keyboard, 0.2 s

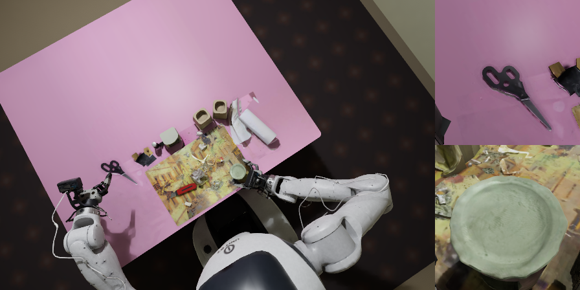R 90 1154 20, -91 28 32, 33 0 94, 116. L -480 970 -4, -21 54 81, 96 -3 26, 120. Camera 1202, 0 99 12, 100 0 0

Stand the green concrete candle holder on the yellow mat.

R> d1 r4 s2 k2 q10 l6
